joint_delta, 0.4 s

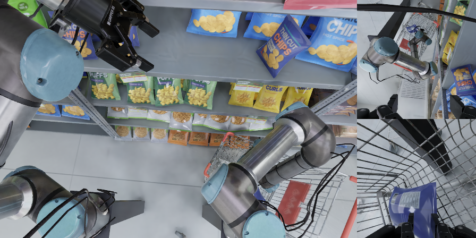R joints 43 16 94 -181 -113 17, 211 -459 -688, -50 -4 -86, 74 50 -45, 30. L joints 60 -106 91 -95 -131 52, 350 27 415, -10 -69 -71, 99 -3 -11, 80. Camera 75 -41 840, 31 2 -95, 6 -100 0

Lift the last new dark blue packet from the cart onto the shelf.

R500508492494496500516 L500500500500500500501
